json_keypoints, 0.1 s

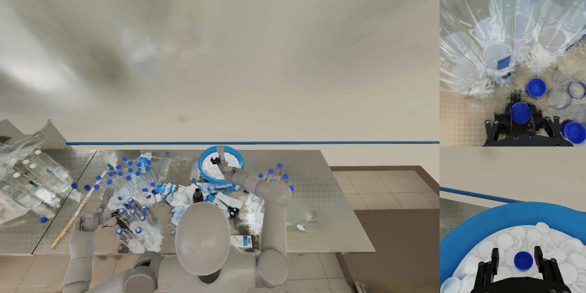R 723 -32 111, 86 29 -42, 32 -95 1, 51. L 368 563 28, 57 -2 -82, 0 -100 2, 28. Camera -119 -23 1115, 69 -3 -72, -2 -100 2
{"right": {"points": [619.2, -66.1, 160.8, 711.3, 1.9, 110.3, 734.0, -65.3, 111.1]}, "left": {"points": [299.8, 564.7, 126.6, 368.5, 538.8, 28.8, 368.4, 586.5, 27.7]}}

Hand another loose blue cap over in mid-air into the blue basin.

{"right": {"points": [590.1, -42.5, 185.6, 678.5, 33.7, 140.4, 707.2, -30.6, 143.2]}, "left": {"points": [311.3, 564.3, 171.3, 381.5, 533.9, 77.0, 383.4, 570.9, 73.8]}}
